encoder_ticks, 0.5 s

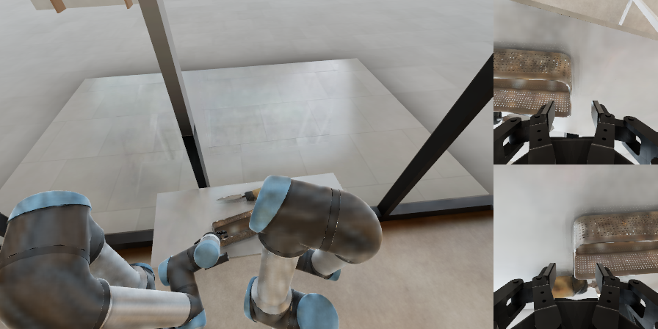R joints -204 -78 159 -197 -65 149, 409 -174 92, 54 22 -81, -24 97 10, 49. L joints -251 -88 157 -168 -55 96, 350 69 93, 58 6 -81, -24 97 -10, 45. Camera -82 -67 1021, 66 -4 -75, -10 -99 -3
-277,1160,3853,-190,1307,3748,49,-813,1046,3837,137,1418,3137,45

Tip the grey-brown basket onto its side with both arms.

-252,1251,3829,-267,1294,3773,36,-781,1148,3828,23,1412,3176,36
